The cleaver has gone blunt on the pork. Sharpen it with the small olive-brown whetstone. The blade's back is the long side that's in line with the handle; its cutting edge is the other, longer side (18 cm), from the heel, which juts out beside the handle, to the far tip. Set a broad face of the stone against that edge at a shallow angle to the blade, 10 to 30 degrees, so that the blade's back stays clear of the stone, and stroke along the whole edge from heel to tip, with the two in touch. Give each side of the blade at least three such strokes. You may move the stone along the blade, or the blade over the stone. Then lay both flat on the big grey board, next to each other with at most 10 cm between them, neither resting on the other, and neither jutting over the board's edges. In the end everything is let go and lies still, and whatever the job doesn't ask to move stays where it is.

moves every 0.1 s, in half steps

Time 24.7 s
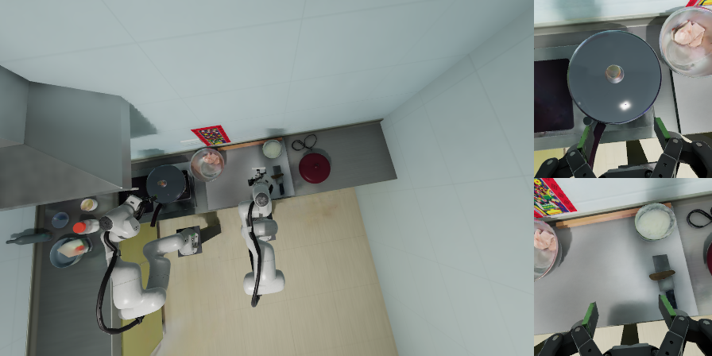C580 R486777302491587548599503514088e496735152 L296782270494589544598497518087e337733128

R509508504498490496500
R515514508496478493500
R532528517491458487500
R539536522488444482500
R547544524485442481500
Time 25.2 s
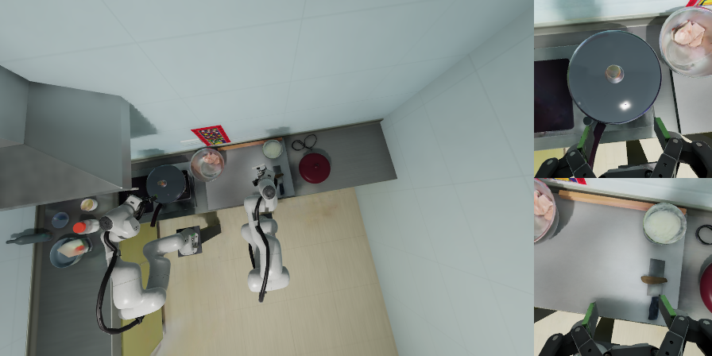C580 R492784305487592538589494546088e502729160 L296782270494589544598497518087e337733128

R547544524487442480500
R548548522486440478500
R547552524487440480500
R547558524487442480500
R547562524487442480500
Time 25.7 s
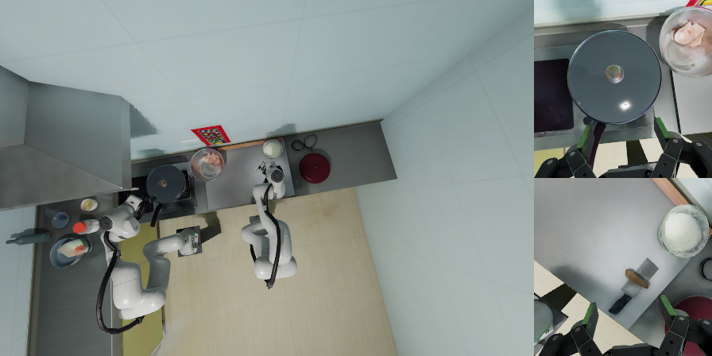C580 R503796310489597521554488584088e511720176 L296782270494589544598497518087e337733128

R548570522486442478500
R548578526486440478500
R549596528487440480500
R548610526487442480500
R545626523490450482500
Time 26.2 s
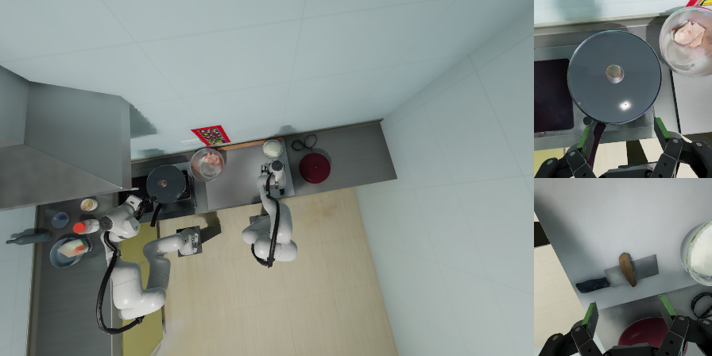C580 R515819315501600505499495600088e511712199 L296782270494589544598497518087e337733128

R537634521491456484500
R523606513495472491500
R510572510498488496500
R499524507
R504508500
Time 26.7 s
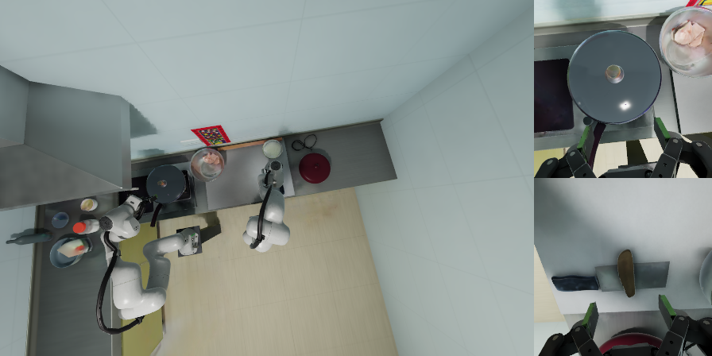C580 R521842318508600501477501597088e501709222 L296782270494589544598497518087e337733128

hold
hold
hold
hold
R500524500500500500493
R498546501500500500493
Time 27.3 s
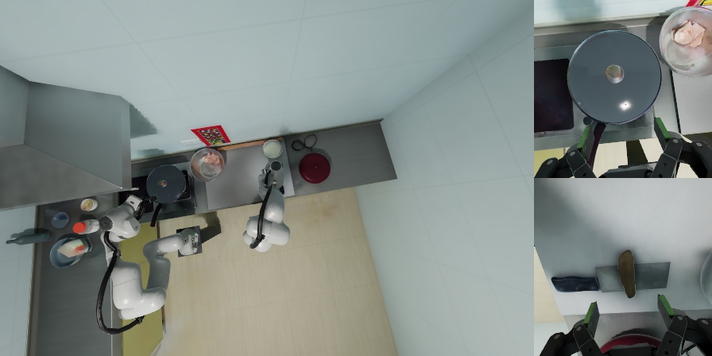C580 R521843318508600501477500597085e501709222 L296782270494589544598497518087e337733128

R498586505501500497484
R496596509501500497490
R500570509501500497493
R497552506501500502490
R500546504503500505489
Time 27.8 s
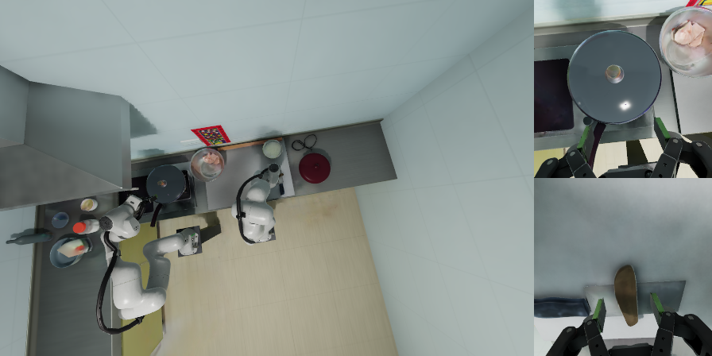C580 R519861319509600501476501597068e480713244 L296782270494589544598497518087e337733128

R509548500501500502492
R500540504
R491512509
hold
R504498498
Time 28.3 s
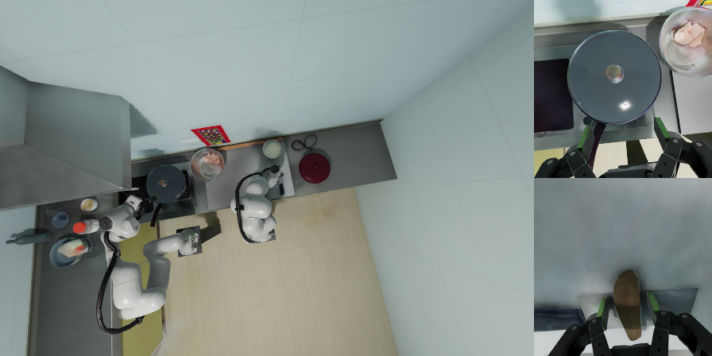C580 R520868319508600501476501597060e478717252 L296782270494589544598497518087e337733128

hold
hold
hold
hold
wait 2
R500500500500500500460
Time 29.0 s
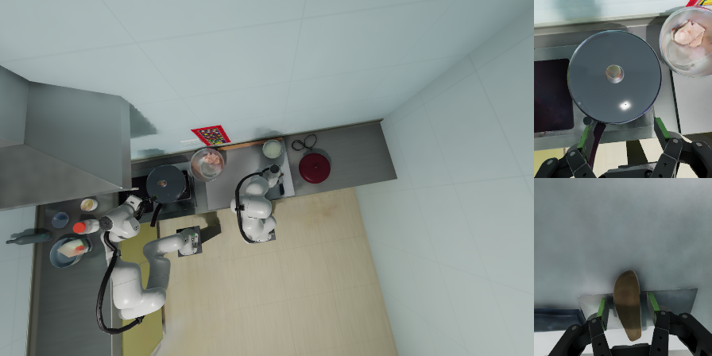C580 R520868319508600501476501597058e478717251 L296782270494589544598497518087e337733128

R500500500500500500460
R500500500500500500460
R500500500500500500460
R500500500500500500463
R500502500500500500468
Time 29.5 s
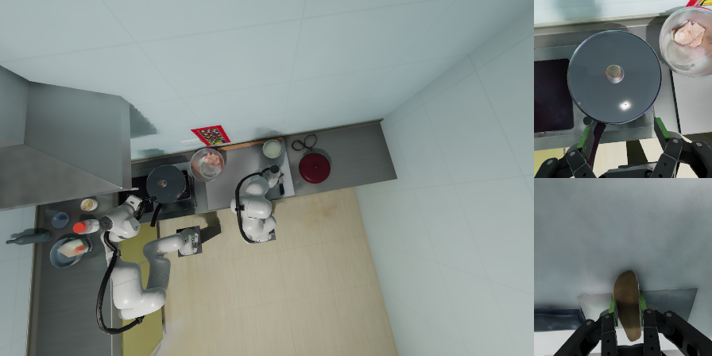C580 R520868319508600502476500597032e478716250 L296782270494589544598497518087e337733128

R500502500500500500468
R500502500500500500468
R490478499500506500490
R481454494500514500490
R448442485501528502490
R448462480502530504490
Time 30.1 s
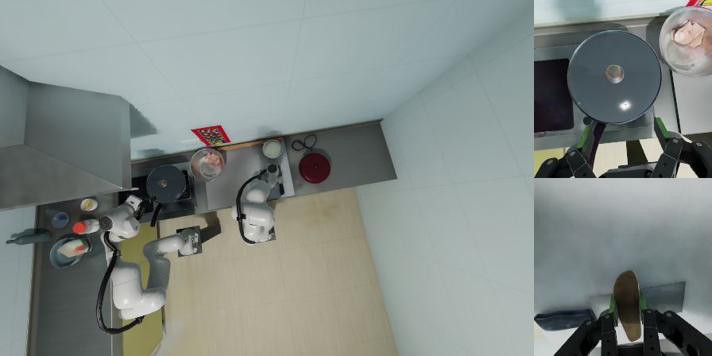C580 R514860317508600501491499600032e482712241 L296782270494589544598497518087e337733128

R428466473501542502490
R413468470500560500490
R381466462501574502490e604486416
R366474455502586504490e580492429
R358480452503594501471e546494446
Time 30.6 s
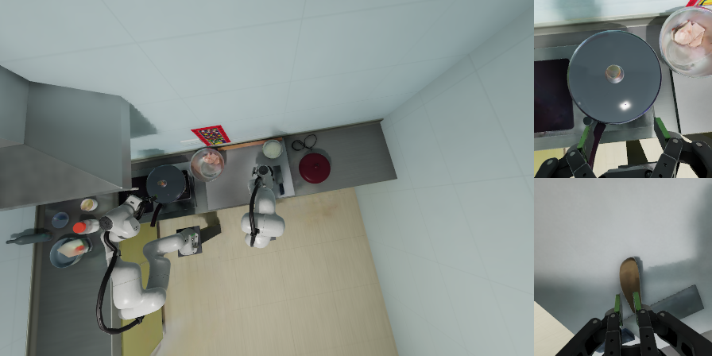C580 R495856311505600499532499595016e495709229 L296782270494589544598497518087e337733128

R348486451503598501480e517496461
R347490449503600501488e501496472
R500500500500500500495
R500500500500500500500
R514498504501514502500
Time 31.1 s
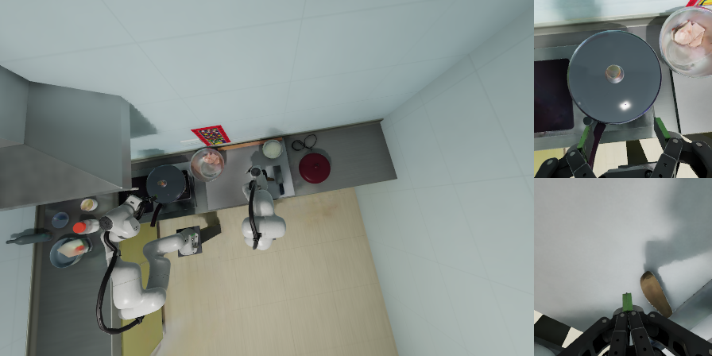C580 R483855308504600498560499580000e496708226 L296782270494589544598497518087e337733128

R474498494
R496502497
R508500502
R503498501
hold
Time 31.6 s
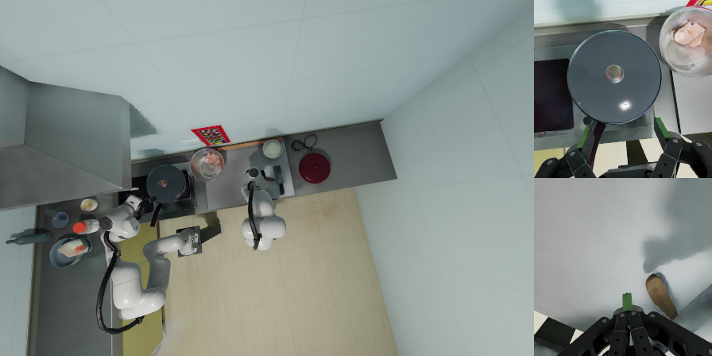C580 R481855307504600498561499580000e496708225 L296782270494589544598497518087e337733128

hold
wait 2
R512500505500492500540
R523500508498486501540
R543502515499474503540
R553504519500464504540
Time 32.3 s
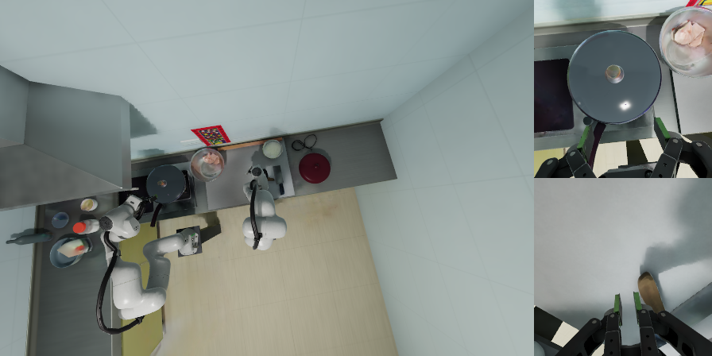C580 R485855308504600498551500586021e497708225 L296782270494589544598497518087e337733128

R560510522500462504540
R558516523500464504533
R545538521501470502523
R535556518501476502514
R517562511502486499505e371530584
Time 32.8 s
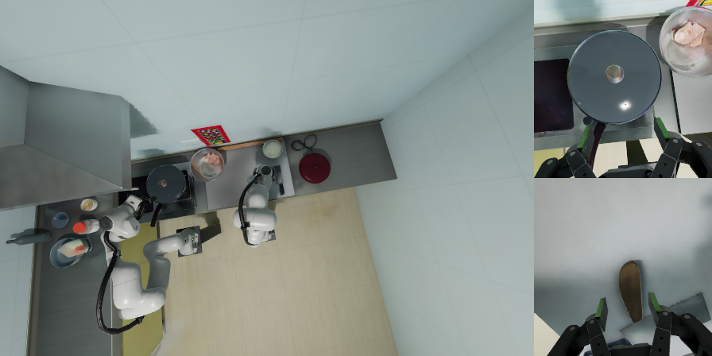C580 R498861312501600499523501597063e484710235 L296782270494589544598497518087e337733128

R508558510500494500500e412534573
R505540504
R500516504
R497506504
R500504500
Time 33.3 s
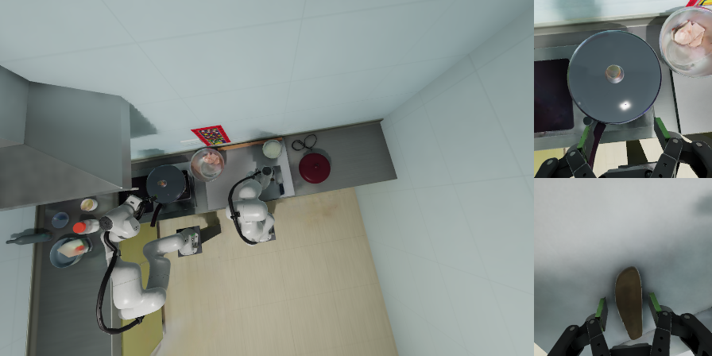C580 R499869313500600499521501598063e473715246 L296782270494589544598497518087e337733128

hold
hold
hold
R496502502502500499460
R494502501502500499460
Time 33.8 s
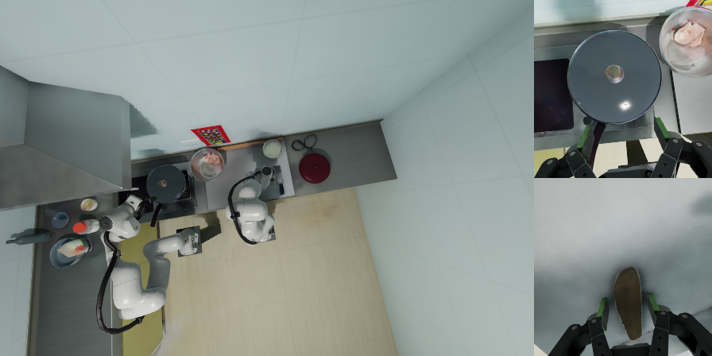C580 R499869314501600499521501598054e472715246 L296782270494589544598497518087e337733128

R493502499500500500460
R499502498500502500460
R500500500500500500460
R500500500500500500468
R500500500500500500468
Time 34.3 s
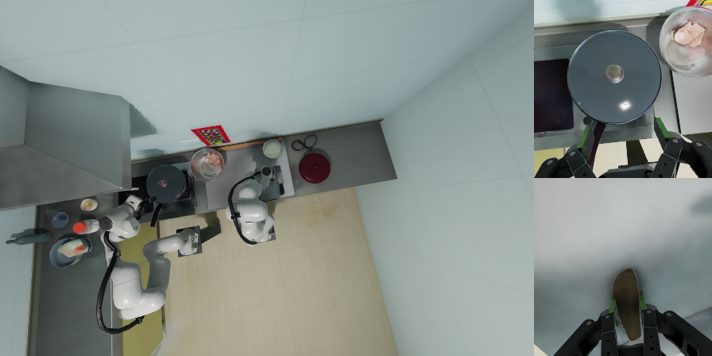C580 R499869314500600500521500598032e473714245 L296782270494589544598497518087e337733128

R500500500500500500468
R486496496500510500490
R475492491500518500490
R447492481500534500490
R432496476500548500490
R422500474501550497490
